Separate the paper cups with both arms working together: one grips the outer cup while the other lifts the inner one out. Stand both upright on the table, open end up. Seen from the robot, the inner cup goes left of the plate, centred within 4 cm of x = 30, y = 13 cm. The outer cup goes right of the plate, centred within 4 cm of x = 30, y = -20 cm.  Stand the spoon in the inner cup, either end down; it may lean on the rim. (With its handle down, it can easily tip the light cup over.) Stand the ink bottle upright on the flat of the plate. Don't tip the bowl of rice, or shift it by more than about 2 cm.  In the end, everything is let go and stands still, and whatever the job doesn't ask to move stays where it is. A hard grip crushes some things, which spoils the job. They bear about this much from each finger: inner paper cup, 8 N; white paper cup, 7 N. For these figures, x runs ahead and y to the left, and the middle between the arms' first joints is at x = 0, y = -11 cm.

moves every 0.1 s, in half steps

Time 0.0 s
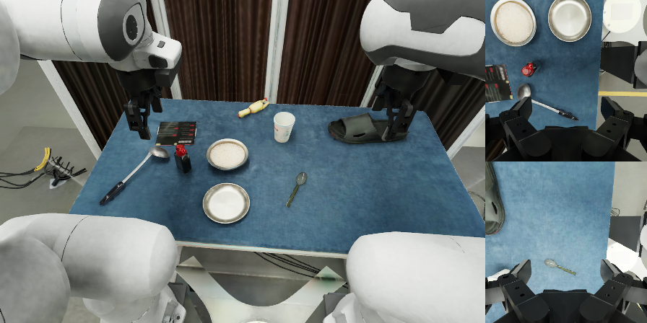C551 R577611366502600501494502400085e566528247 L450616371499600497490497401085e442528256

R494518515503504508500 L522510515500492500460
R488534528506510515500 L547522532500486500460
R482552541508514525500 L569532545500480500460
R483554533503514522500 L564534539498484498460
R481562535501514524500 L569540545496482499460
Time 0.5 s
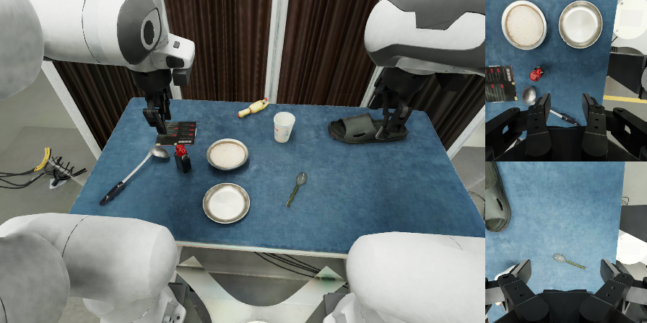C551 R576614371495600506488506401085e567527250 L457618375498600500498500400033e443527260

R475566540502514526500 L574542550494478499466
R470570547504514530500 L583542557495476497481
R475558536503510524500 L569536547495482497495
R477562536503510524500 L572538548495482497500
R475562538506510525500 L574540550495478497500
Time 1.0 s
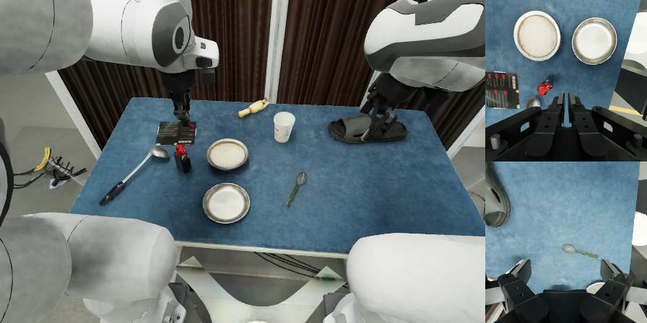C551 R573622377483598510479507402085e569524257 L466623382498600500508500400006e445523270

R472568544508512527500 L583542555495474497500
R479558533505508521500 L569536543495480497494
R481562533503510522500 L573538544493480497514
R477562538505512523500 L576540548495480497500
R476568546508512527500 L585544554495476497500
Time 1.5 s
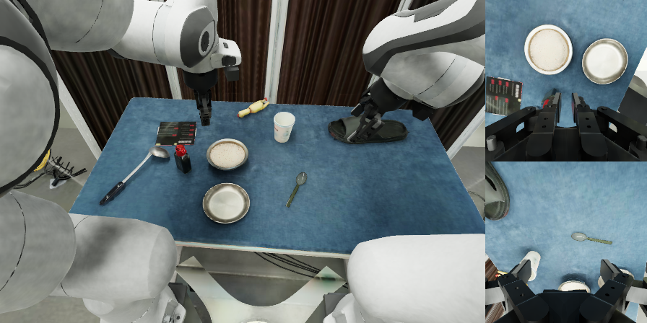C551 R570631384468593518469508405085e573522267 L479628390498600500522501402017e448521283

R483558535505508520500 L569538545495482497491
R485564535503510518500 L571540546495480497486
R483564539505512520500 L574542550495478497488
R479566548508514525500 L581544555498476498500
R485556538505508518500 L565538545498482498500
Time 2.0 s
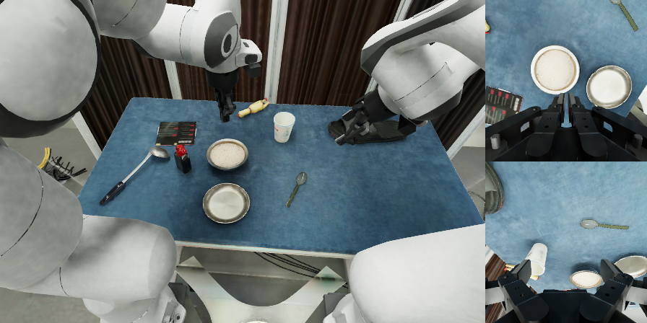C551 R566639390456586526460507408085e575521279 L491634398501600500534500406006e451521296

R490560544502510516500 L567542547496482501500
R489560552505512518500 L568544551498480502494
R486564559507514521500 L575546558498478502514
R493556548504510514500 L563540547498484502500
R491562548504510514500 L566544549498484500500
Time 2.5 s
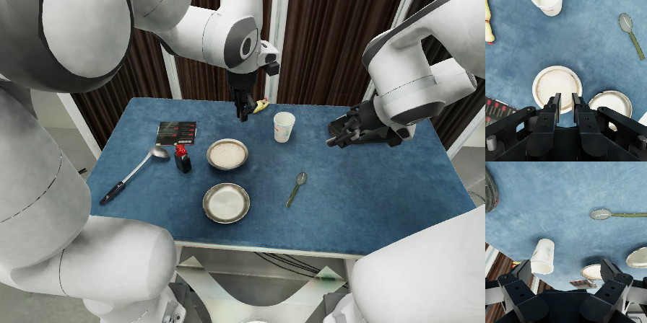C551 R564647397448579533452505412085e574521292 L502639405501600500545499411017e454523309

R485562551505510518500 L568546553498482502491
R480566555507512523500 L577548560498478502486
R486556544505508518500 L563540547498482502488
R486560544505508518500 L568544551498482500500
R481562549507510521500 L569548555500480500500
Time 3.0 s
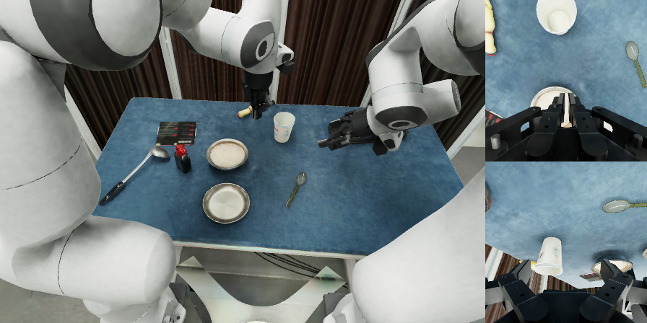C551 R561655403442571540445502417085e571524306 L513644412501600500555499416006e457527322

R475564554510512525500 L573552560500478502500
R484558543507510517500 L560544550500484502494
R485566547508510515500 L562548552498486502514
R479572552510512515500 L563552558498484502500
R470574557512514514500 L563552562498484502500
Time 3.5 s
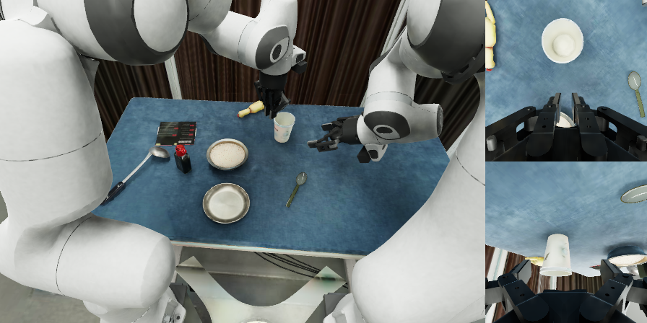C551 R556664410438561549438499421085e568529319 L524650420502600500564499423017e461533333

R474568546510510511500 L554546553498486502491
R476566542507508509500 L547546546499488504486
R477558538509508509500 L538542541499490504488
R481550537509508509500 L534536538499490504500
R482544531509508507500 L529532534499492504500
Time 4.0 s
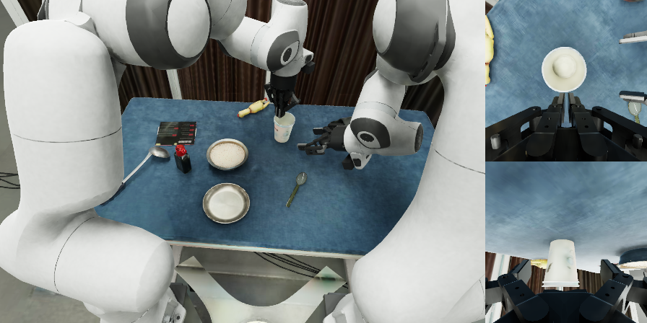C551 R552672415437556554434499425085e565535329 L531655426503600500568498427006e465540341

R486540528507506505500 L524528529499494506500
R489534524507506505500 L522526525499494506494
R489530524507504505500 L519524521499494506514
R491528522507504505500 L517524520499494504500
R491528520507504505500 L515524520499496504500
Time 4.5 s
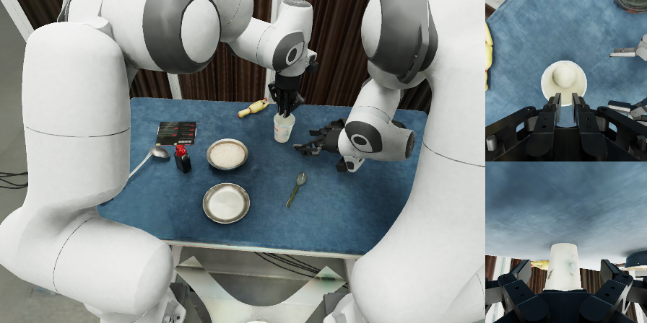C551 R549676418437552557432499427085e564539334 L535658430503600500571498429018e468544344

R491530520507506503500 L515524520499496506491
R492526517507504503500 L510520517501496506486
R494522513 L510518513501496506488
R498518512 L505516509
R499516510 L503514508
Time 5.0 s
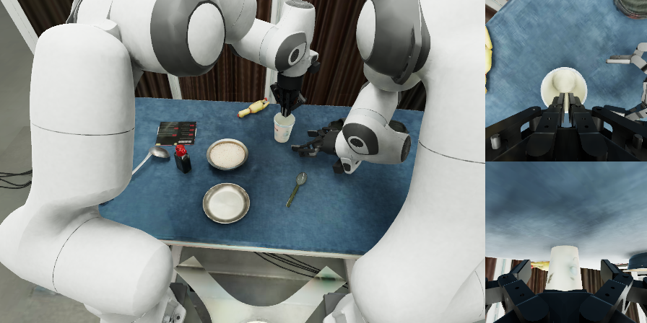C551 R548677419437551559431499427085e564540336 L537659432502600500571498430006e469546346

R499514510 L501514506
R499514510 L501514506
R499514508 L503512506
R499512506 L503510504
R499508504 L503506504
